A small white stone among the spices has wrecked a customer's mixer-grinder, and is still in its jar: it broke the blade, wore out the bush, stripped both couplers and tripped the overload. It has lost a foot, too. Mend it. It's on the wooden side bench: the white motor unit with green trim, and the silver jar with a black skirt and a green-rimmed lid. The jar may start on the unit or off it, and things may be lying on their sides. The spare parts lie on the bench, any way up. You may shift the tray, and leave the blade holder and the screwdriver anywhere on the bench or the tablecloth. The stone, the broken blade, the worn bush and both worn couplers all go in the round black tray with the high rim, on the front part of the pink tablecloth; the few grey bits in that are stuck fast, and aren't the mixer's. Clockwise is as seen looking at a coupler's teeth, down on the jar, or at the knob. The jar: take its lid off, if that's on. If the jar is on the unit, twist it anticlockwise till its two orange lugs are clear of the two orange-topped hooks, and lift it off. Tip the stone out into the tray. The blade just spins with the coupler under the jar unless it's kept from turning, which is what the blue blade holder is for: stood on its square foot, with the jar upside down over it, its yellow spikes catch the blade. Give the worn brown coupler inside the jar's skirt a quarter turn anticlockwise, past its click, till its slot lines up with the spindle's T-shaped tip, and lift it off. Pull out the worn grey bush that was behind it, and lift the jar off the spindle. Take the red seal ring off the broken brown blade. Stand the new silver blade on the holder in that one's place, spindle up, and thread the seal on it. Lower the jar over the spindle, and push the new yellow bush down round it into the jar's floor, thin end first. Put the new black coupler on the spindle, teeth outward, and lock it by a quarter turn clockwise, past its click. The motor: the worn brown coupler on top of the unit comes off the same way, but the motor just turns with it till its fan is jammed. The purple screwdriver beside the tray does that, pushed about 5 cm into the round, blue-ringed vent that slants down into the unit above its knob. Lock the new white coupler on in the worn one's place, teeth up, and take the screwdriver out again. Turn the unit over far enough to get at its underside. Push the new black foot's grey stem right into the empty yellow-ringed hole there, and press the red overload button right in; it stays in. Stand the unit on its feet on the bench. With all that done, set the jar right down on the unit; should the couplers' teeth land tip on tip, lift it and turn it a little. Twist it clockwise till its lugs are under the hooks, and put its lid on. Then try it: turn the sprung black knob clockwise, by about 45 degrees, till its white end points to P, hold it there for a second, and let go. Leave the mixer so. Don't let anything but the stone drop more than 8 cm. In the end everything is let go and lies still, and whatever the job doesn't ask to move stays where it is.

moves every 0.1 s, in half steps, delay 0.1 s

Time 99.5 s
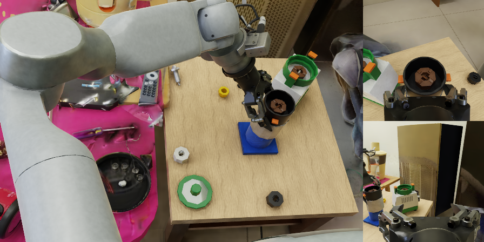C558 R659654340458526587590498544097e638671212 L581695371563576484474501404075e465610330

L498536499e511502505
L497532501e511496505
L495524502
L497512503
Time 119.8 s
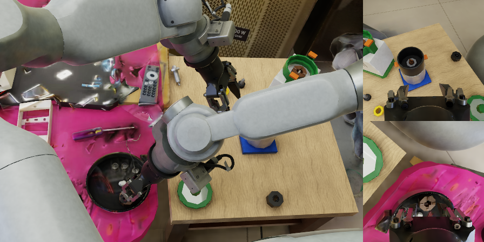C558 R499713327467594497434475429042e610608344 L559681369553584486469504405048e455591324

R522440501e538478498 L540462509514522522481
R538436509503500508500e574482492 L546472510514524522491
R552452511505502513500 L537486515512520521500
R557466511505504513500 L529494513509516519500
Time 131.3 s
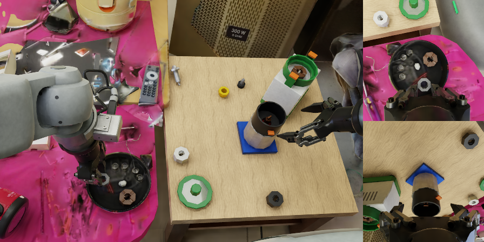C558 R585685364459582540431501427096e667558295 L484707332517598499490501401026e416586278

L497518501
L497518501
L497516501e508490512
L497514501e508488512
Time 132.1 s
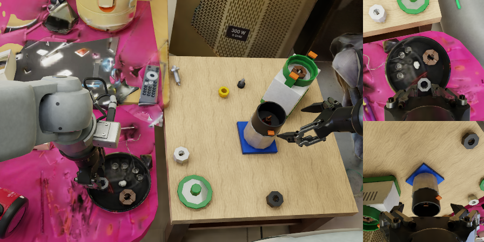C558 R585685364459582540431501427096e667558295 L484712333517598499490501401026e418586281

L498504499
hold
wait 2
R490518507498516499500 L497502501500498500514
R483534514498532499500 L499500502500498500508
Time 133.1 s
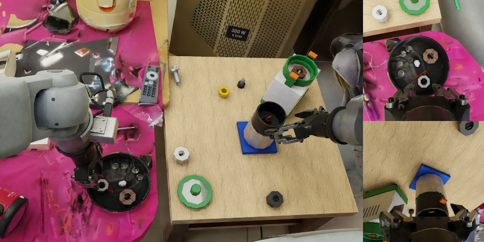C558 R581694368471582549414500449096e662565309 L483707333517598500491501400034e417584278

R483524512500508500500 L495470497
R486528511500506500500 L495466502e499480484
R489514510 L497480501e502480492
R492514507 L498492499
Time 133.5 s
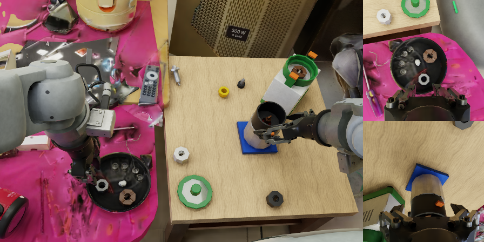C558 R579698370473582550412500452096e658568315 L482702333517598500491501400034e416583275

R494512508
R497512507
R495510506
R493510506
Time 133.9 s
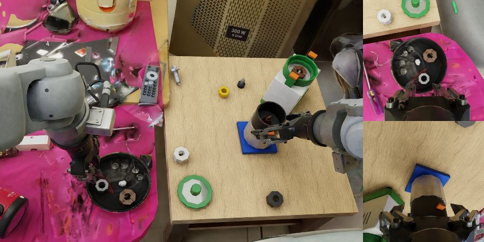C558 R578701371473582550412500453096e656569317 L482702333517599499491501400034e416581275

R493510506 Le505486504
R495508506 Le506484505
R496506505
R497504503
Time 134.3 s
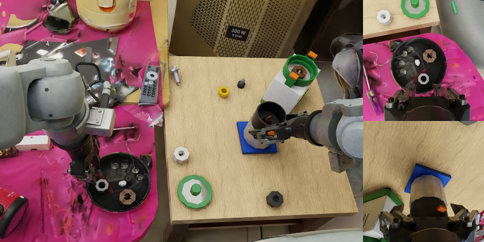C558 R578702372473582551412500453096e655571319 L482702333517598499491501400034e417580276

hold
hold
hold
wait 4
R500500500500502500460 L527498513500502496500
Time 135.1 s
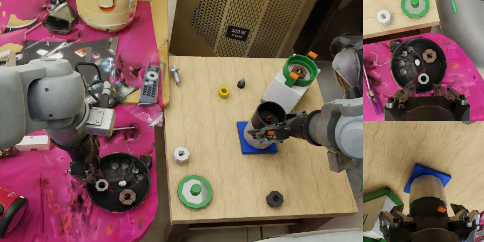C558 R577703373473582551412500452091e655571319 L483702333518598499491501400034e418579279

R500500500500502500460 L554494525497504492500
R498500499498500499460 L564490538500506491500
R499500497498500499460 L562490542500504491500
R501500498500500500460 L564490538500504491500
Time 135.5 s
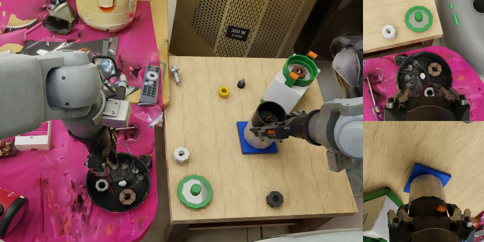C558 R577702373473582550412500453075e655570319 L495701338524597496488499401034e423578288

R501500498500500500460 L563490540500504491500
R501476498 L564490538500504491500
R501452498 L566490539500504491500
R500440500 L564490538500504491500
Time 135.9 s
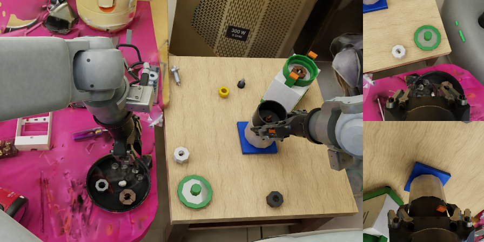C558 R577698373473582550412501452075e655568317 L507700343529595494485498401034e428578297

R498440499 L563490540500504491500
R498438499 L565490541500504491500
R498436499 L566488539500504491500
R501436498 L566490537500504491500
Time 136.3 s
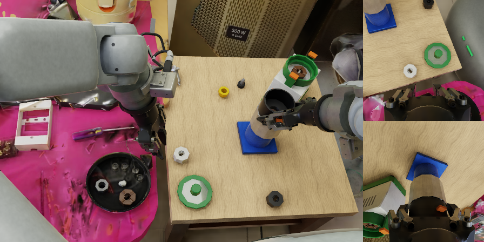C558 R578685373474582550412501452075e660561308 L522698350536593491481498402034e436580307

R504436495499498502490e534486445 L568490538500504491500
R507438494500496500490e537490444 L566490537498504490500
R526460481501488503490 L566488539499502488500
R546482466499478502490 L565488541501502489500
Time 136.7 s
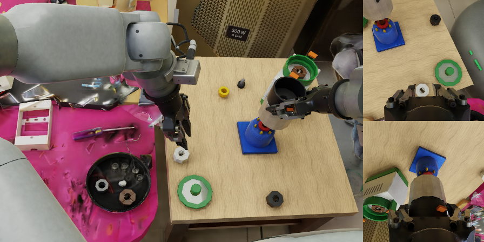C558 R581675370470582548417501445075e668560295 L535697356542590488478498402034e444582315

R564504457496480500490 L566488539501504489500
R562514460497482501490 L566488537500504491500
R560526460498482504490 L566488539500502491500
R559532459497484503490 L566488537501502489500
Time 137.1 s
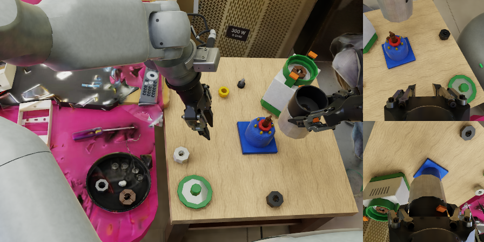C558 R591677363463583543426502433075e677565282 L547695361546588487475498403034e451585321

R554540463497486503490 L564490538501502489500
R551548466499486502490e520526456 L563490536498502490500
R551554466499486502490e512512470 L563488536500502491500
R536540475497492503490 L542490528501502494500
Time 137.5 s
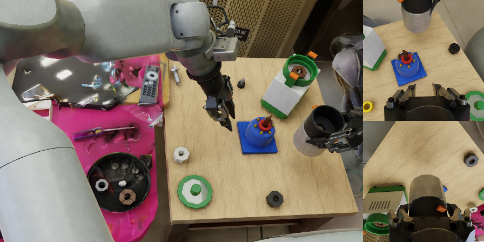C558 R602686355457582537435501424075e683571272 L560694368551584485473499404034e459590326

R533546480497492501490 L545490527500502491500e526528516
R529552485502488501490 L556488532500502491500e533534520
R529560480499490502490 L562488533500502491500
R520542485497494501490 L545488527502502492500
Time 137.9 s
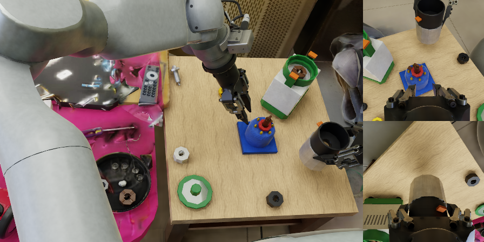C558 R607696352454582533442501419075e684574272 L570693372555581483470500404034e465594329

R510536493 L518494517
R500532500 L505496509
R497530501 L503496503
R497522505 L504496502
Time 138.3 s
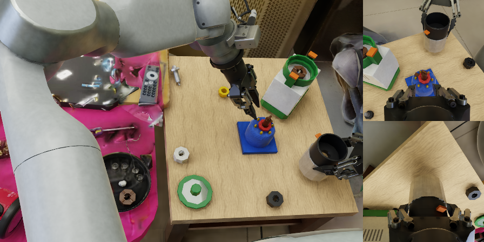C558 R608702351454583532442500418075e685579273 L571692373556581483470501404034e467595330

R498518504 L501496503
R496508505 L501496503
R497508503 L501496503e496512500
R498508504 L501496503e494514499
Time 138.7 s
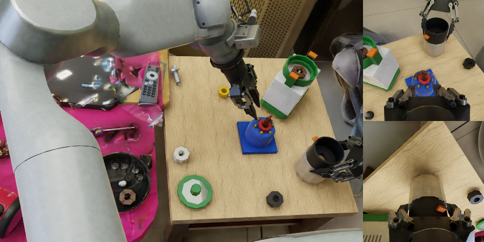C558 R608704351454583532442500418075e686582273 L571692373556581483470501405034e467595330

R499510502e501508503 L501498503
R498508504
R498508504
R498506504 L501498503
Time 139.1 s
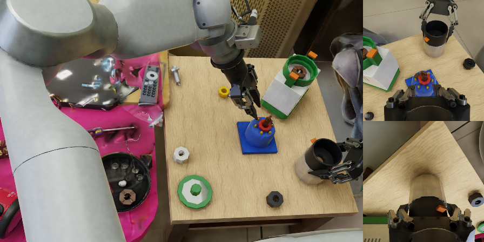C558 R608707351454583532442500418075e687584274 L572692373556581483470501405034e466597330

R499504502 L501498503
hold
hold
hold
R499500502502502501518 L499500497499484502500
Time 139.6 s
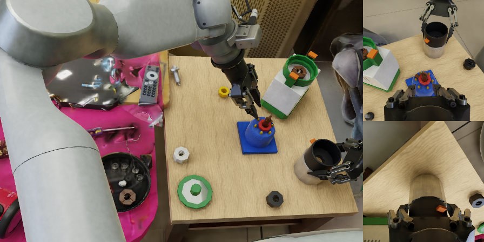C558 R608707352454582533442500419075e687585274 L571692374557581485473501404034e465596330

R499500502502500501518 L502500492500470504500
R498500499500500500516 L506500478499470506500
R499500497500500500505 L511498472498472504500
R511478490 L513504477498474504500
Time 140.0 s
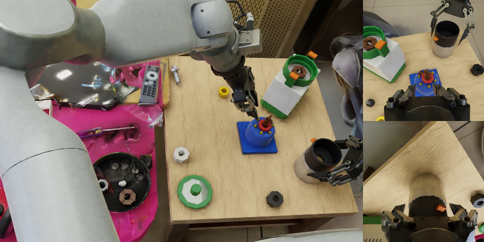C558 R608706352453582534442501419092e686581273 L571693373555583498497500400034e461597328

R523458480 L512510479498478504500
R523472478 L514508480499488502500
R522480477 L512514488e515480505
R516474479 L516518494e526476510
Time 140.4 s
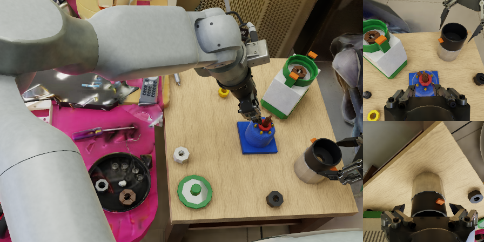C558 R611700350453582534442501419092e683572273 L574694371555583503505500400034e460597327

R519474482 L508526497
R516480483 L504524500
R509490489 L503516499
R503498493 L503516497e517486506
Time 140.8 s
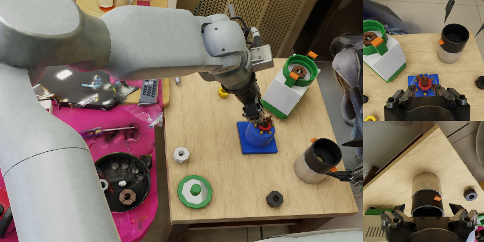C558 R615696348454582534442501419092e680565271 L576697371555584503505500400034e463595329

R498500495 L505516498e519484507
R498500495 L501518498
R500500496 L500516500
R500500496 L503516499
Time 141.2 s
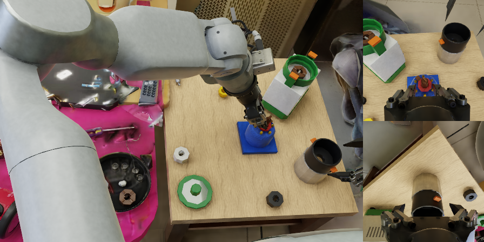C558 R615696348454582534442501419092e680565271 L577699371555584503505500400034e466594330

L503516497
L503516499e514494504
R497500497 L501514498e514490504
L496508498
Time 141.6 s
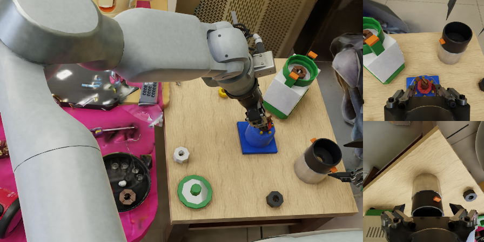C558 R615696347454582534442501419092e680564271 L579701371555584502505500400034e467595330

L496504500
L496504498
L496504498
L496504498
L496504498
L496504498
L499504497
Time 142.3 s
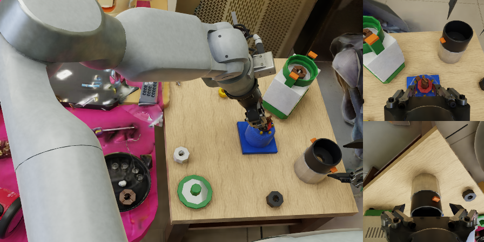C558 R614696347454582534442501419092e680564271 L578702371554584503505500400034e468594331

hold
hold
hold
L500502500500500500466
L500500500500500500466
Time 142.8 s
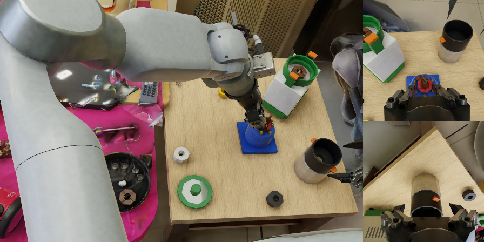C558 R614696347454582534442501419092e680564271 L578702371554584503505500400030e468594331

L500500500500500500471
L498500499500500500471
L498500499500500500471
R486476511500494504500 L500488500
R470452522501490507500 L500476500
R468438536506488507500 L501468498
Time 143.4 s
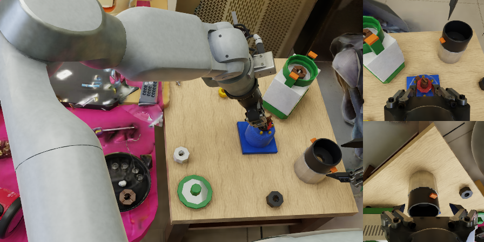C558 R611692348450581531445498417092e680564271 L578700371554584503505500400030e468593330

R480460524505492504500 L503476499
R473474529504490506500 L505474498
R457476535505486509500 L503468499
R446470550508486512500 L504460500e501468494
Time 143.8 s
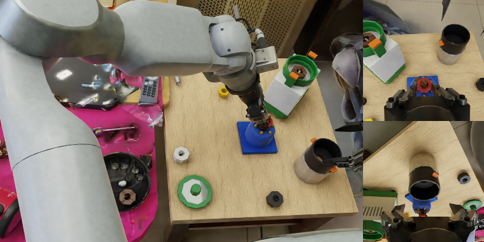C558 R604685353444577529452498412092e680566272 L578696371554584502505500400030e467590330

R464480534505490509500 L504474500e504472495
R464492536506490507500e507532532 L493478497
R451504539507486510500e503538552 L484474491
R440500549509484513500 L483462494
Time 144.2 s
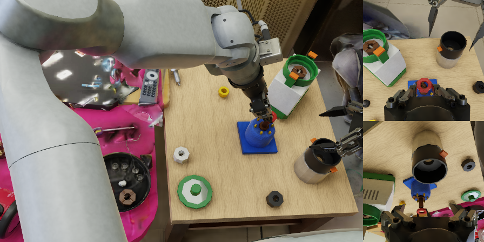C558 R595684360436573526460498408092e682573279 L577690371554584503505500400030e466585328

R464496536507492508500 L489476495
R471516530506492507500 L480472491
R466538531505488509500 L466464487e475458478
R470548532506488507500 L462462491e477452474
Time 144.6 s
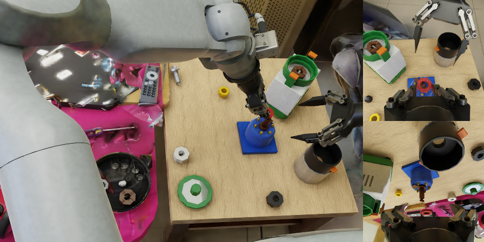C558 R586687365429567523468498405092e680578290 L572683370555584503505500400030e462580325

R476530528506492505500 L469476490
R489516515 L472482489
R499504506 L476480489
R503500503 L477482492
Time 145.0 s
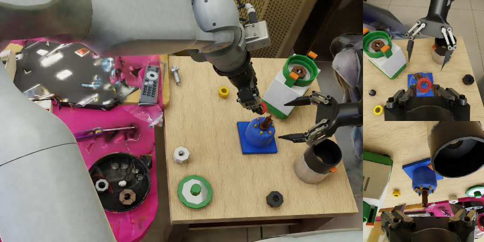C558 R583691369427564522471500404092e676580298 L566678368555584503505500400030e458573321

R503500503 L482486492e496472485
L483490494e500472487
L486492496
L490494493
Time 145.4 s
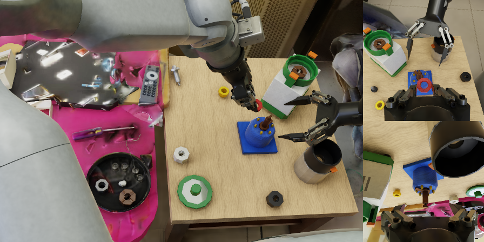C558 R583691369427564522471500404092e676580298 L564676367554584503505500400030e457570319

L489492495
L489492495
L491492496
L493496497e503482493
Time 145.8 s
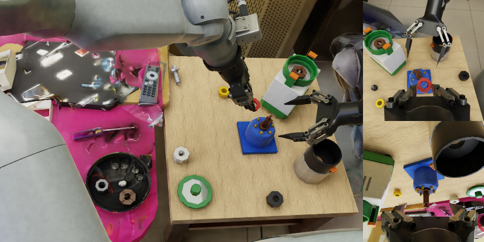C558 R583691369427564522471500404092e676580298 L562674367555584503505500400030e456569318

L495498497e506484496
hold
hold
hold
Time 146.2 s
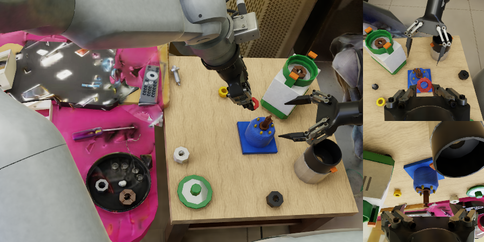C558 R583691369427564522471500404092e676580298 L561674367555584503505500400030e456567317

hold
hold
hold
R500500500500500500460
R500500500500500500460
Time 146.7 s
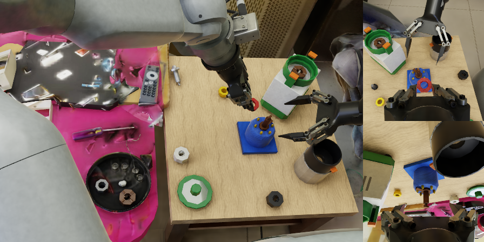C558 R583691369427564522471500404072e676580298 L561674367554584503505500400030e456567317

R500500500500500500460
R500500500500500500466
R500500500500500500477
R500500500500500500488
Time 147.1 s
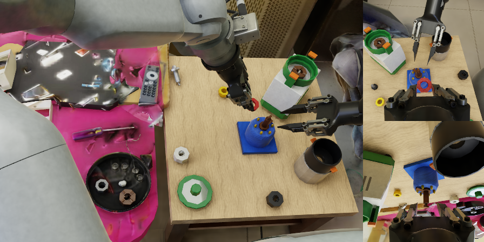C558 R583691369427564522471500404031e676580298 L561674367554584503505500400030e456567317

hold
hold
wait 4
R488510503500504500500
R479518508500506500500
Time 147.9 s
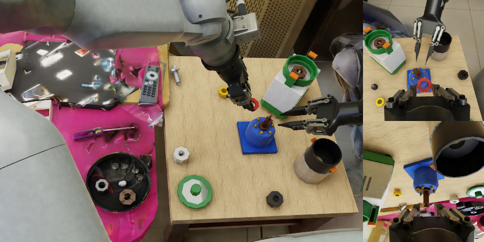C558 R583693370427565524469501405028e675580300 L561674367554584503505500400030e456567317

R474518503498504499500
R481512502
R484510501
R488510503
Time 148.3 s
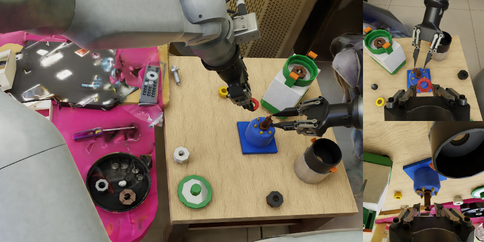C558 R579695370428565524468500405028e674581303 L561674367554584503505500400030e456567317

R489508504
R491506505
R491506505
R491506505
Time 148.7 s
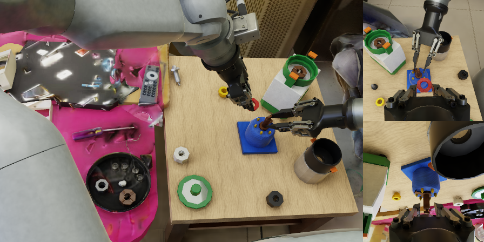C558 R577697371428565524468500405028e672581306 L561674367554584503505500400030e456567317

R491506505
R494502504
hold
hold
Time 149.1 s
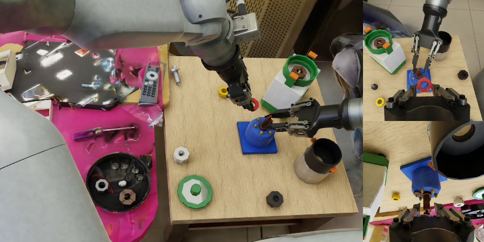C558 R576698371428565524468500405028e671581307 L561674367554584503505500400030e456567317

hold
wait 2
R502500501500502500472 L473496492
R502500501500502500472 L443490485
R501500498500500500482 L426488484
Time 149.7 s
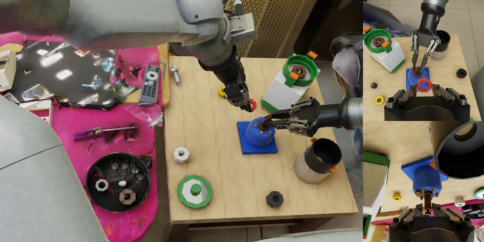C558 R576697372428565525467500406013e671581307 L556673365554584503505500400030e453566314

R499500497500500500487 L455492488
R499500497499500502487 L458492487
R501500498499500502487 L444488483
L429488483
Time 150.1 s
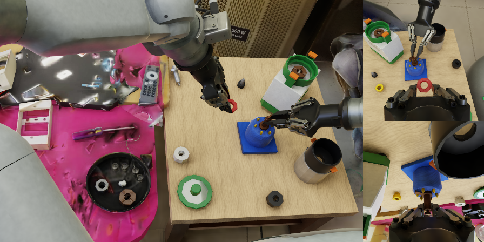C558 R576697372428565525467500405013e671581307 L545671362554584502505500400030e445565307

L456492486
R501482498 L456492486
R501464498 L443488485
R498456499 L428488484
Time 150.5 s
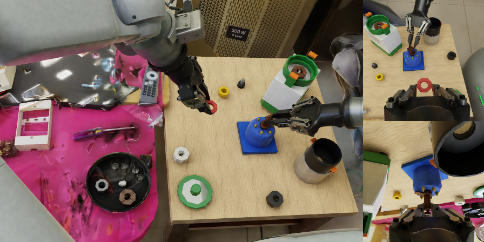C558 R576694372428564525467500406013e672580306 L533669359554584502505500400030e437565299

R498474495 L455492488e466512464
R474484486 L457492489e466514464
R451486477 L446486484
R433480473 L434484485
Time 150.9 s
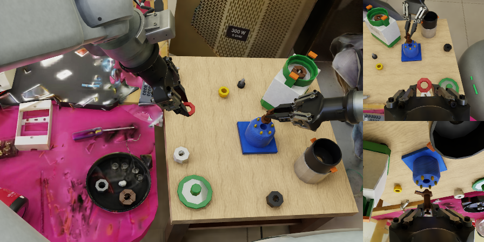C558 R572690371428565526466500406013e672578304 L522667356554584502504500400030e430566291

R452484480 L457492489
R450492479 L457492489
R439496479 L441488484
R424496469 L428488484
